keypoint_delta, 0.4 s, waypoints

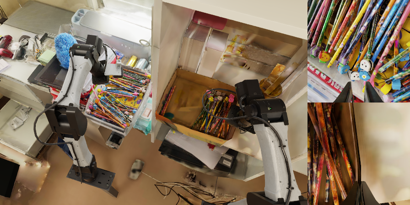R 330 668 317, 20 93 30, 87 -3 -49, 3. L -207 738 563, 15 96 25, 14 23 -96, 15. Camera 962, 2 86 51, 100 -2 0

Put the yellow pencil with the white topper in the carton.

R520504480507499501500498506 L511533547505499487537500474
